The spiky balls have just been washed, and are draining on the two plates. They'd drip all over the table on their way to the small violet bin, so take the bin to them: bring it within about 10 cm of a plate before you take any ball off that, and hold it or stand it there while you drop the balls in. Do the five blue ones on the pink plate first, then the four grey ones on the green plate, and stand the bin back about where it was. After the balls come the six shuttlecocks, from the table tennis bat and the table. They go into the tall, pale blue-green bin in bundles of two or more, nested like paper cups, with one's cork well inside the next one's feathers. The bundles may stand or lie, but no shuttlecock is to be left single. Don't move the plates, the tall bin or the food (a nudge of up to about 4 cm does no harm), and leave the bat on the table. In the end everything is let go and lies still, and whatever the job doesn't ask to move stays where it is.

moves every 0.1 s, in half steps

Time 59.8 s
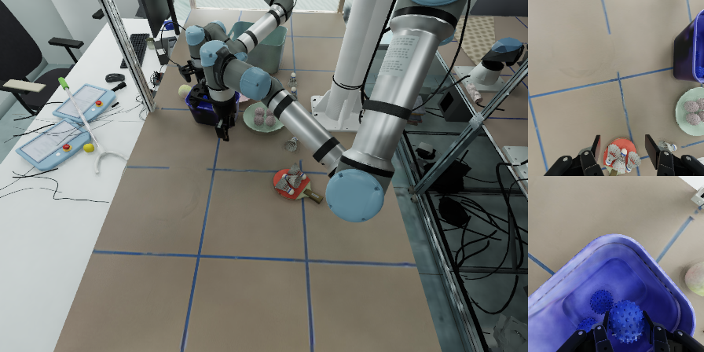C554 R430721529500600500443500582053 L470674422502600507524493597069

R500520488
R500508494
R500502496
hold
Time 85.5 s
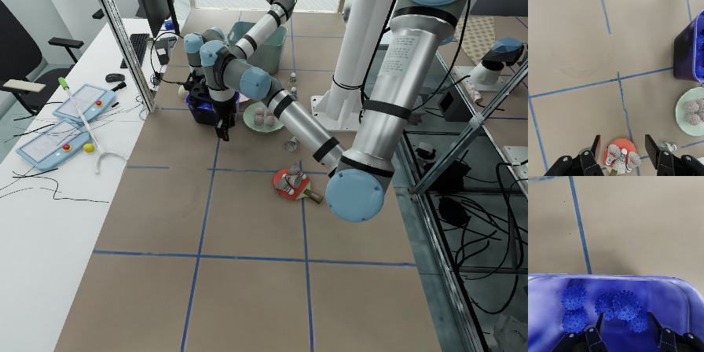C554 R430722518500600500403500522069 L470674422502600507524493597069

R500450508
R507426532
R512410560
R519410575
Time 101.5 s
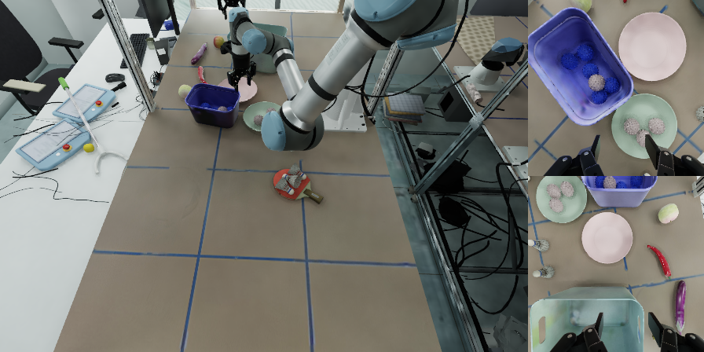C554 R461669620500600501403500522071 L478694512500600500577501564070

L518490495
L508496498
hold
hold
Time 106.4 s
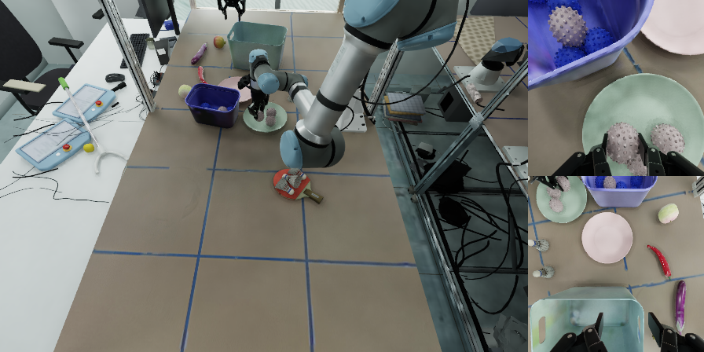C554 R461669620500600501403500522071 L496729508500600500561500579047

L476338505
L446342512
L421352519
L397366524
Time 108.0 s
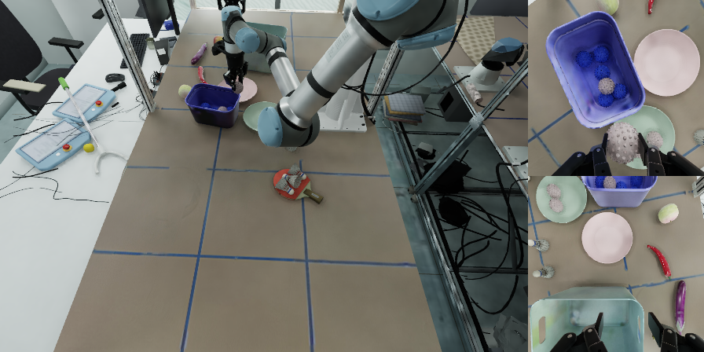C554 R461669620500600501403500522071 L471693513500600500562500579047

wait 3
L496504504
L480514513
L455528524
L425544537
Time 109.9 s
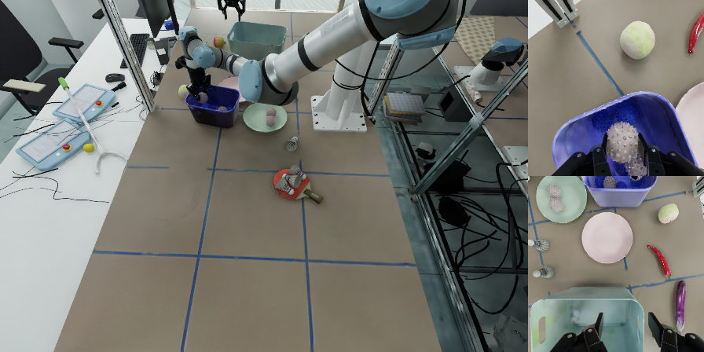C554 R461669620500600501403500522071 L424718525500600500561500579047

L476508497
L488504498
L494500500
L496500500
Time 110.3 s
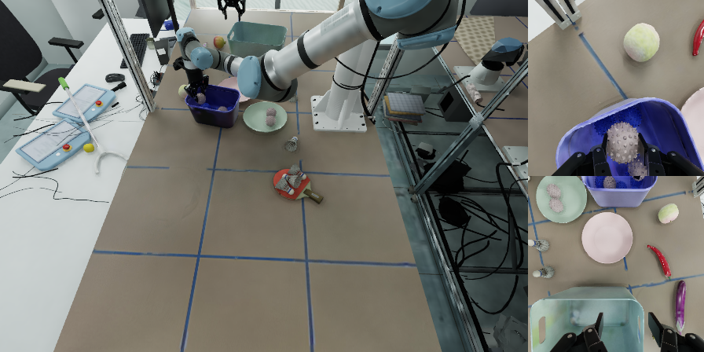C554 R461669620500600501403500522071 L422719525500600500561500579047

hold
hold
hold
hold
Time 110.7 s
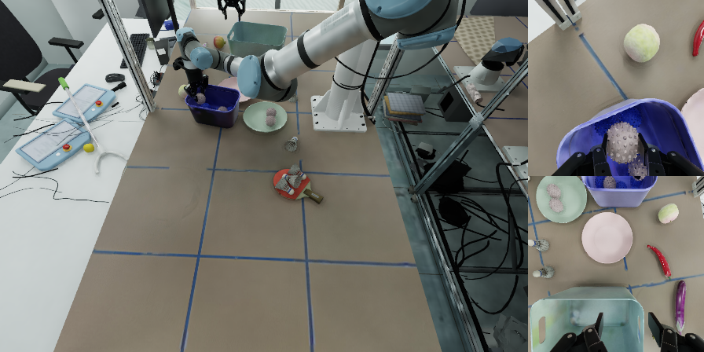C554 R461669620500600501403500522071 L422719525500600500562500579047

hold
L500498500500500500523
L500498500500500500523
L500498500500500500523
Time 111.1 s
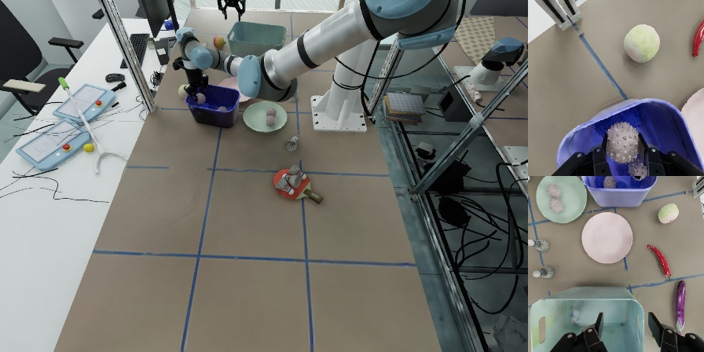C554 R461669620500600501403500522071 L422719525500600500562500579048

L500498500500500500523
L504470500500500500520
L508442500500500500505
L540420496
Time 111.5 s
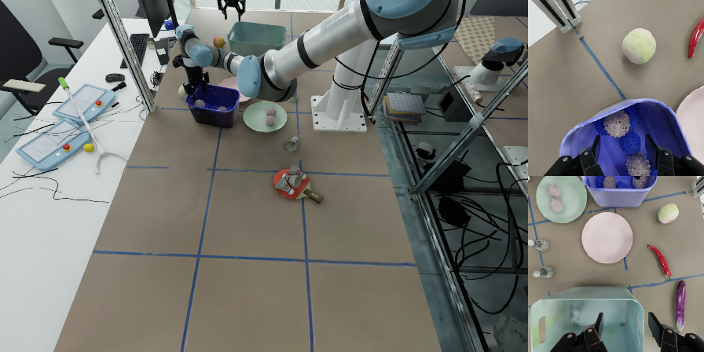C554 R461669620500600501403500522071 L422715525500600501562500579069

L572408491
L600402492
L620402491
L634404491
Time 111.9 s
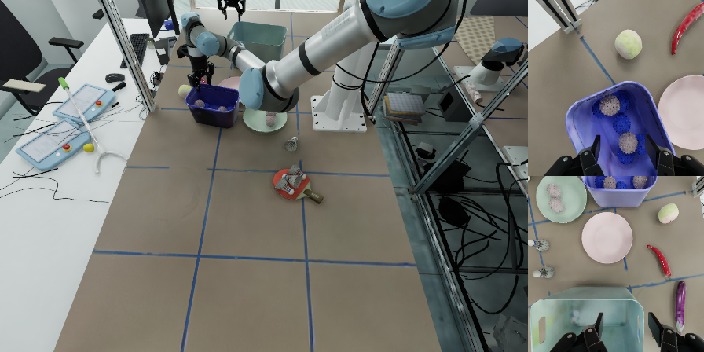C554 R461669620500600501403500522071 L432703525500600501562500579069

L642406493
L644406491
L644406491
L634414491
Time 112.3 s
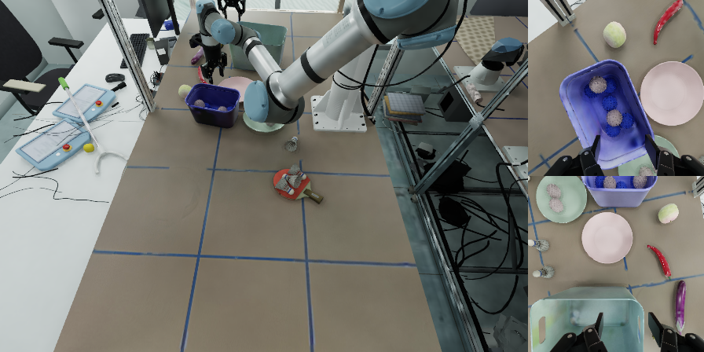C554 R461669620500600501403500522071 L448690524500600501562500579069

L624422491
L592446495
L562466496
L536484497
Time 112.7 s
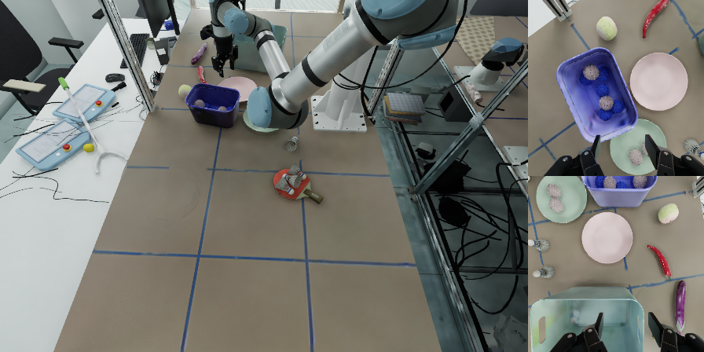C554 R461669620500600501403500522071 L460682524500600501562500579069

L520496497
L510502498
L506504498
L504506498
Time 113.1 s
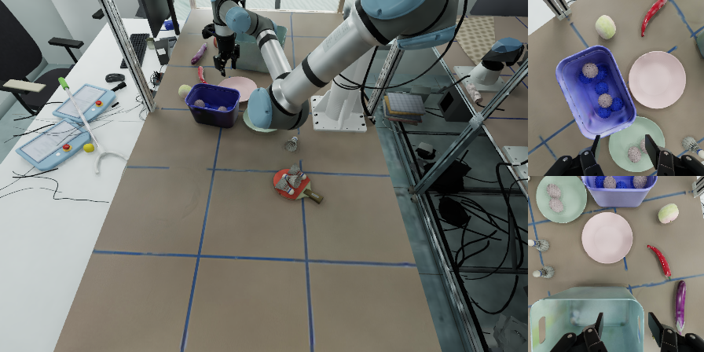C554 R461669620500600501403500522071 L462682524500600500562500579069

L502504500
hold
hold
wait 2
L524534501498506500500
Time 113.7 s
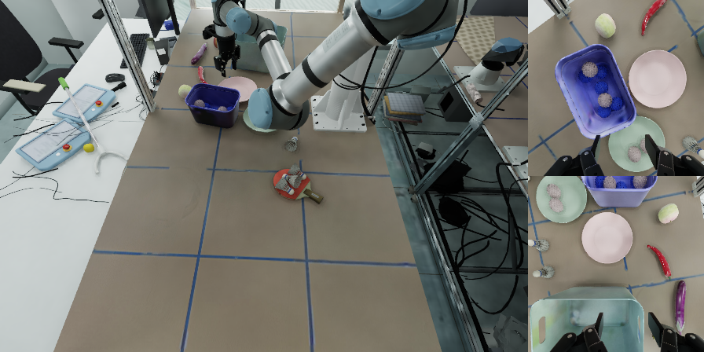C554 R461669620500600501403500522071 L462682524500600500562500579069

L590610505498520500500
L682700505496538500500
L672684504498534500500
L738722497500544500500
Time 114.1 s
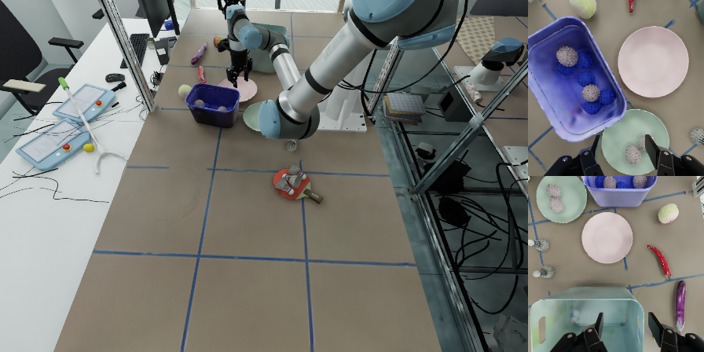C554 R461669620500600501403500522071 L477700524500600499570501572069

L686664495500534500500
L718670488502538500500
L662618490502528500500
L650600488504524500500
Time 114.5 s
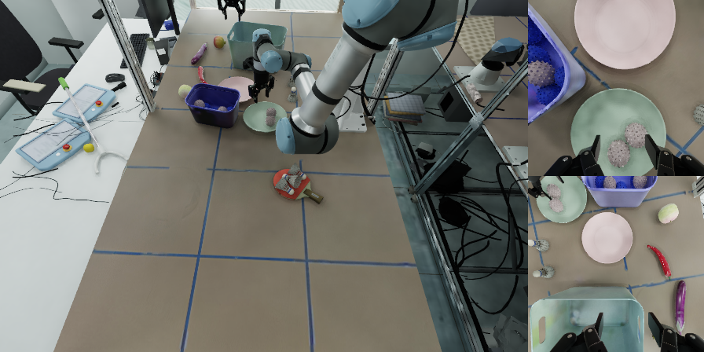C554 R461669620500600501403500522071 L501721523500600499580501561069

L602564490502516500500
L566538494502510500500
L536520497502506500500
L518508499
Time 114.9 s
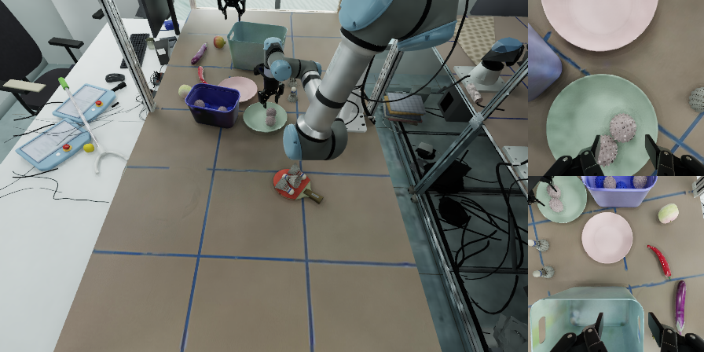C554 R461669620500600501403500522071 L511727522500600499583500556069

L508502500
hold
hold
hold
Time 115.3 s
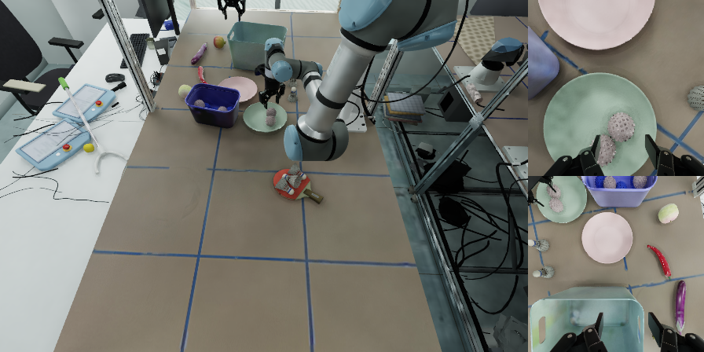C554 R461669620500600501403500522071 L512727522500600500583500556069

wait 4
L498512500
L498524500
L498536500
L500544500
L502550500
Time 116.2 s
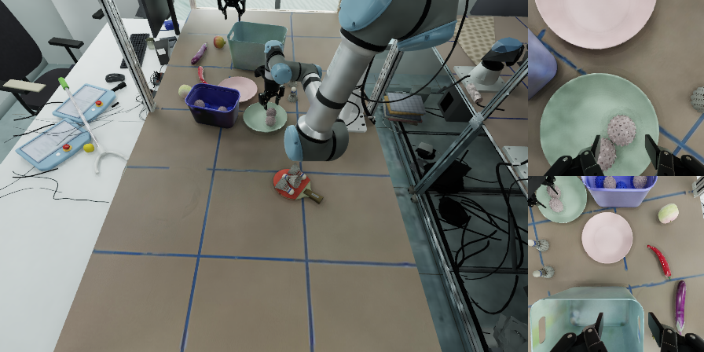C554 R461669620500600501403500522071 L511730522500600500583500556069

L502552500
L502552498
L502552498
L502542498
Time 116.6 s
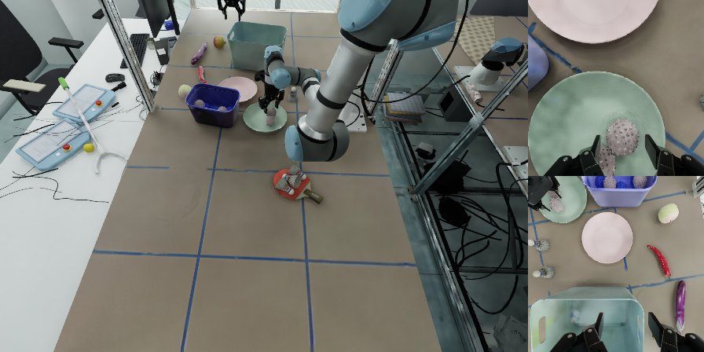C554 R461669620500600501403500522071 L511736522500600500583500556069

L502530498
L500518498
L500510500498500500460
L500506500498500500460
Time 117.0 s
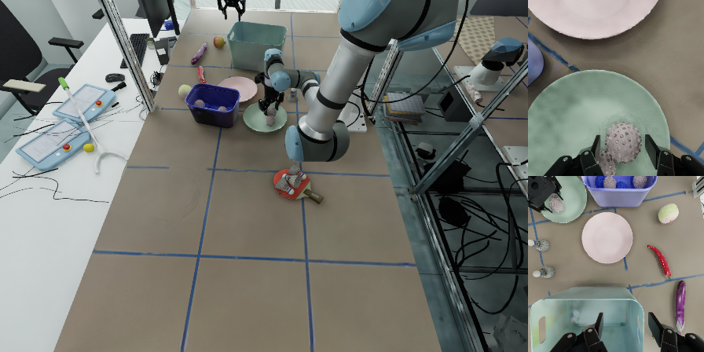C554 R461669620500600501403500522071 L511739522500600500583500556069

L500504500500500500460
hold
L500498502500500500460
L500498502500500500460
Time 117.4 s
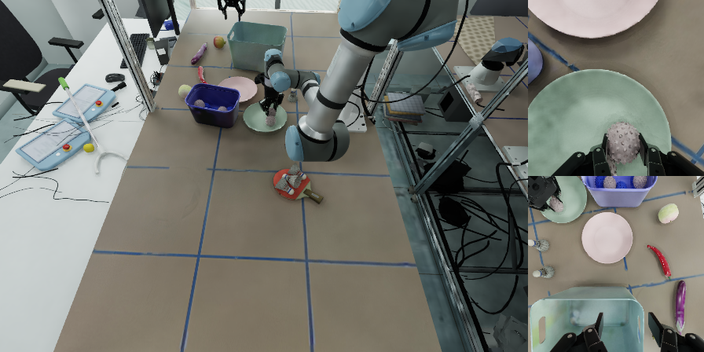C554 R461669620500600501403500522071 L511739522500600500583500556047

L500464502500500500460
L502430500500500500460
L482392499
L460362498
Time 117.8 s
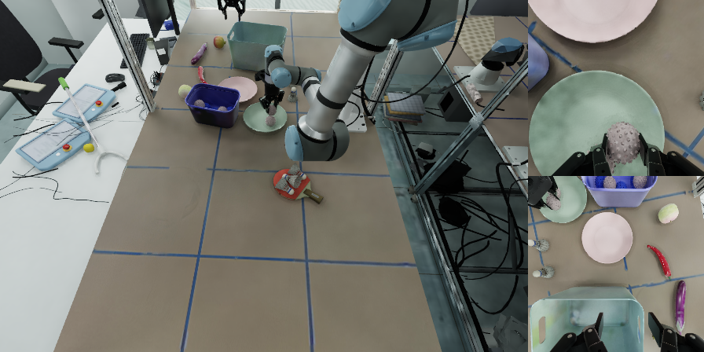C554 R461669620500600501403500522071 L511733522500600499583500556047

L422358495
L394362492
L369368489
L394402492
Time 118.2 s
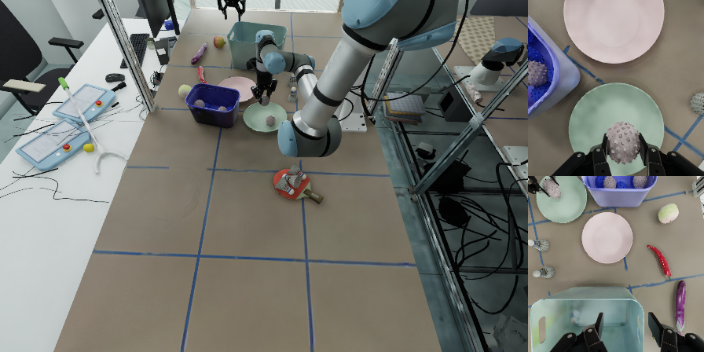C554 R461669620500600501403500522071 L500717521500600499583500556047

L386404490
L380406491
L367398489
L365398489
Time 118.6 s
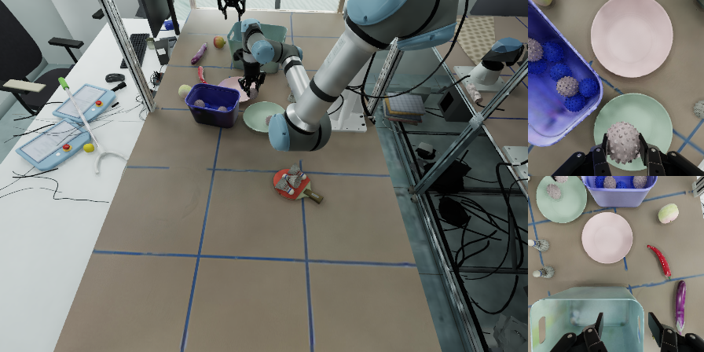C554 R461669620500600501403500522071 L486706520500600500583500556047

L369402489
L402426492
L434448494
L462468495
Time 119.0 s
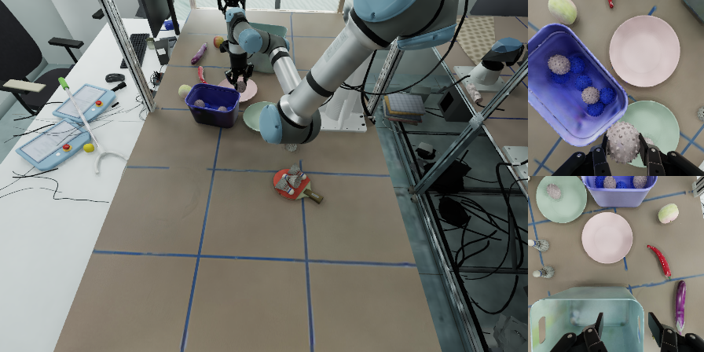C554 R461669620500600501403500522071 L473697519500600500583500556047

L480482497
L490490498
L494492498
L496494500
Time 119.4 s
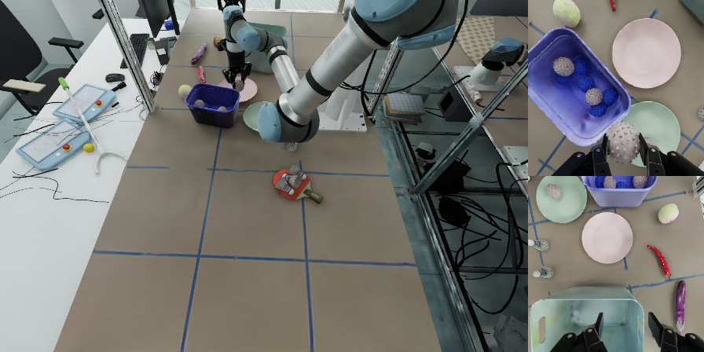C554 R461669620500600501403500522071 L472696519500600500583500556047

hold
hold
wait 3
L494506502
L468520505
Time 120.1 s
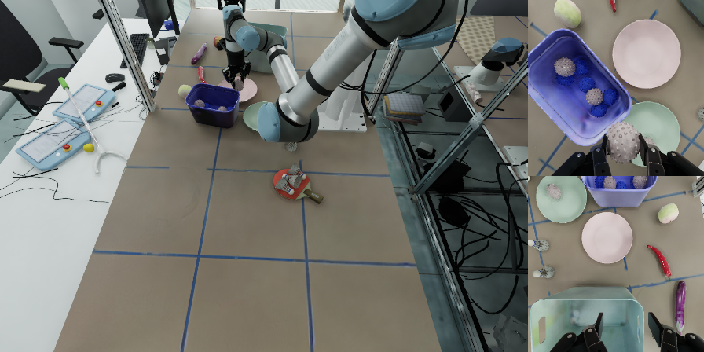C554 R461669620500600501403500522071 L471695519500600500583500556047

L430542509
L390562510
L354580506
L332590498
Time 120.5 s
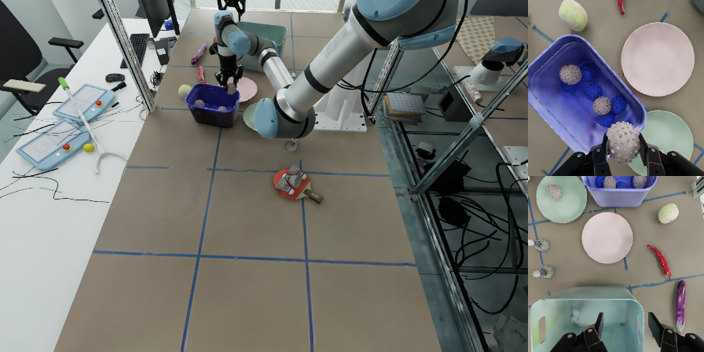C554 R461669620500600501403500522071 L460702520500600500583500556047

L323592487
L331588476
L351574470
L387556470
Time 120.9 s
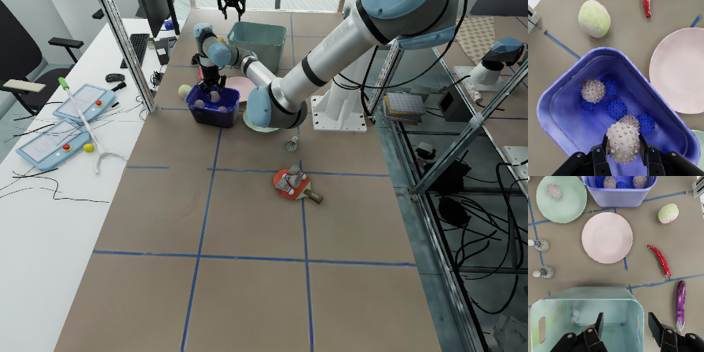C554 R461669620500600501403500522071 L440712518500600500583500556047

L425536477
L455520486
L478510493
L488504496
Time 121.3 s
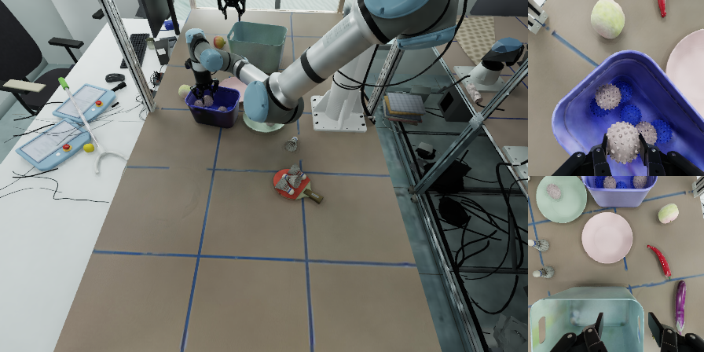C554 R461669620500600501403500522071 L433716516500600500583500556047

L494502498
hold
hold
hold
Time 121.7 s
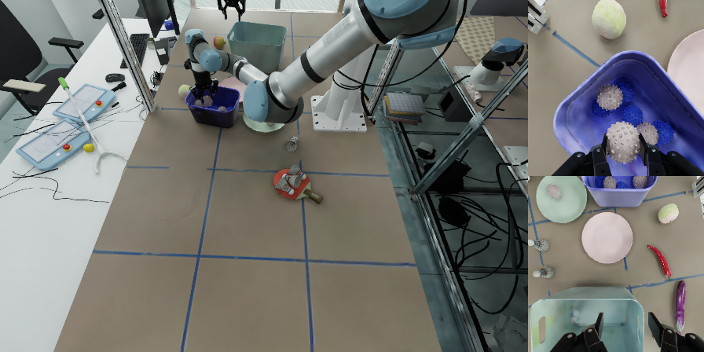C554 R461669620500600501403500522071 L432716516500600500583500556047

hold
hold
L500500500500500500523
L500498500500500500523
L500498500500500500523
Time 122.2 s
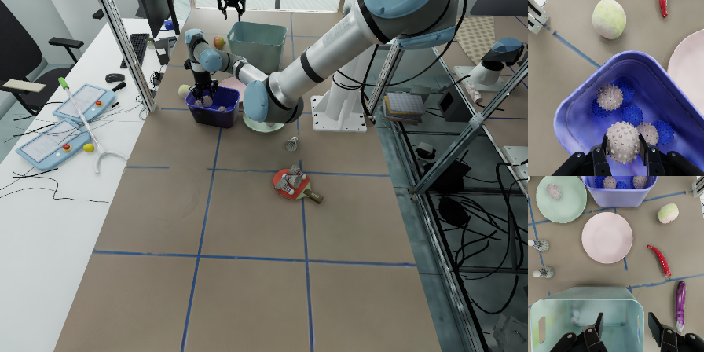C554 R461669620500600501403500522071 L432716516500600500583500556048

L500498500500500500523
L502470500500500500520
L502444500500500500505
L516412499
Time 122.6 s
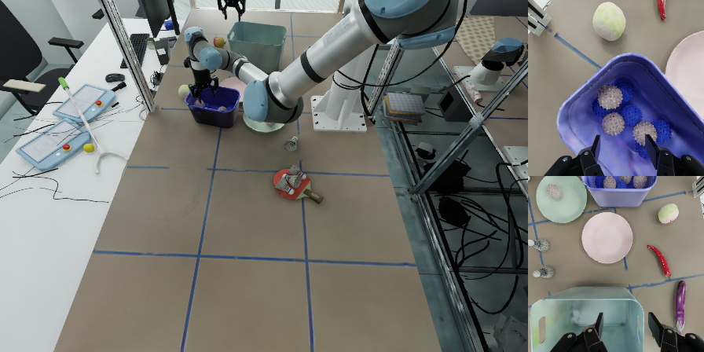C554 R461669620500600501403500522071 L432713516500600500583500556069

L530390495
L560384492
L585388485
L607394482
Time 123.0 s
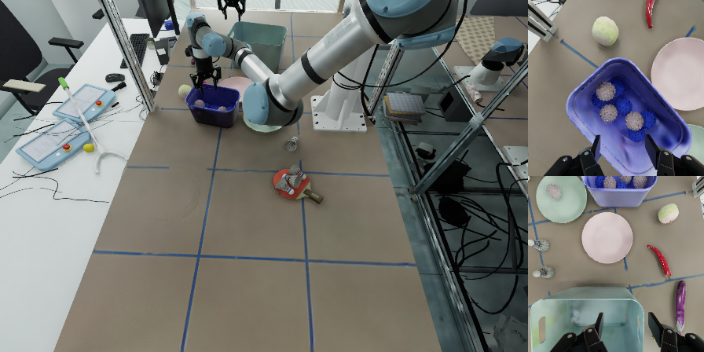C554 R461669620500600501403500522071 L438699516500600500583500556069

L619400481
L619412481
L615424484
L584446487
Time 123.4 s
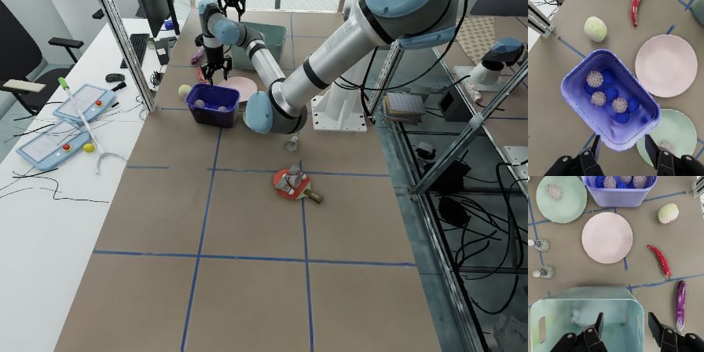C554 R461669620500600501403500522071 L452687514500600500583500556069

L558468490
L534484495
L518496497
L510502498
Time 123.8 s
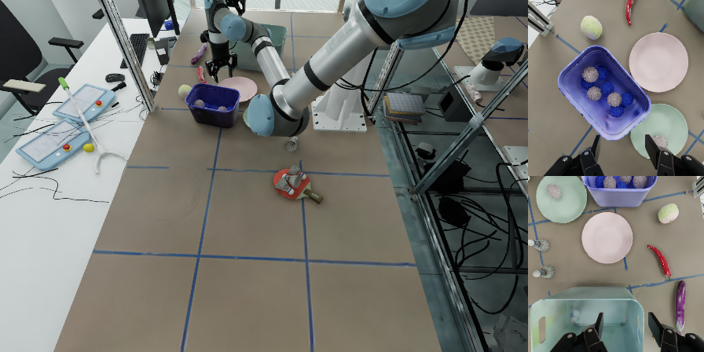C554 R461669620500600501403500522071 L457684513500600500583500556069

L506504498
L504506498
L502504498
hold
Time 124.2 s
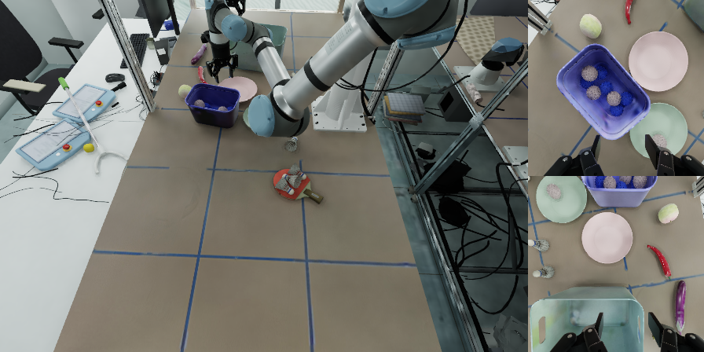C554 R461669620500600501403500522071 L457684513500600500583500556069

hold
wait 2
L526534501
L600612496498500500500
L700700488
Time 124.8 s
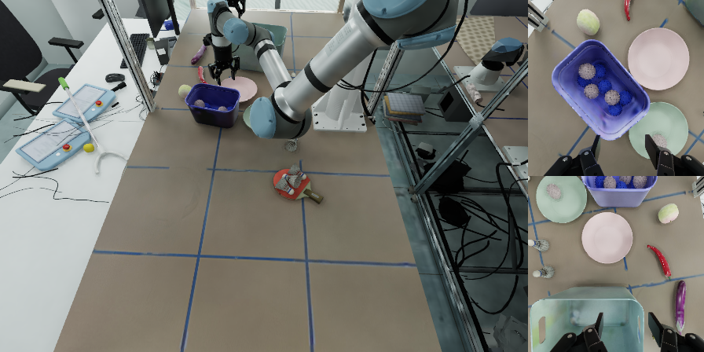C554 R461669620500600501403500522071 L461689513500600499583500556069

L688682489
L650638490
L699654478
L737662469
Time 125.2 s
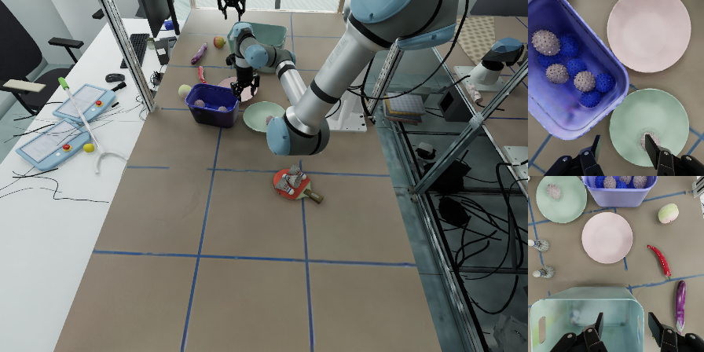C554 R461669620500600501403500522071 L484711511500600499583501556069

L705634472
L687612471504500500500
L623568479
L578538487
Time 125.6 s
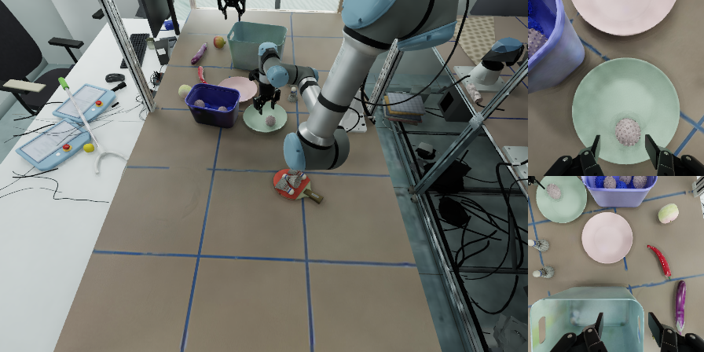C554 R461669620500600501403500522071 L508726507500600499583500556069

L542520494
L520508497
L508502500
hold
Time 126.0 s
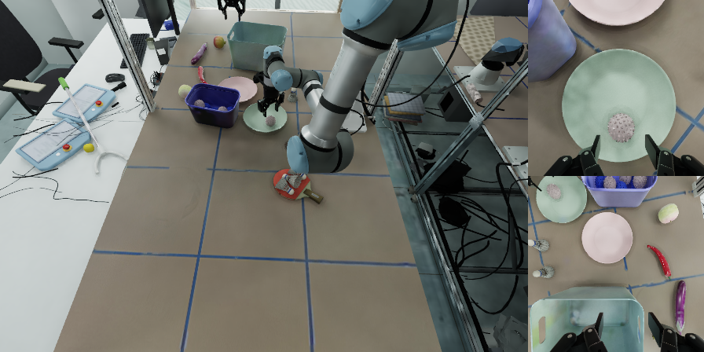C554 R461669620500600501403500522071 L510727507500600500583500556069

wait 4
L500512500
L500524500
L500536500
L500546498
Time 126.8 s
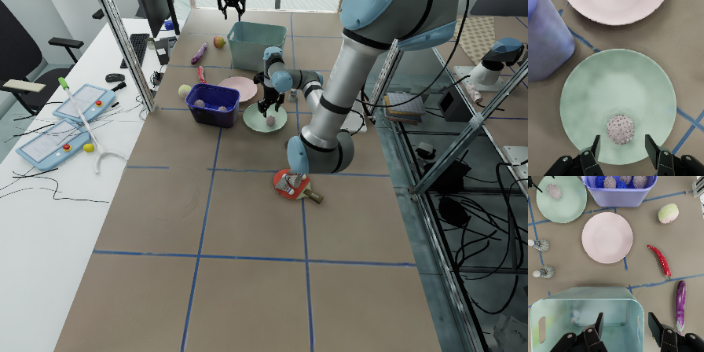C554 R461669620500600501403500522071 L510729507500600501583500556069

L500550498
L500552498
L500552496
L500552496
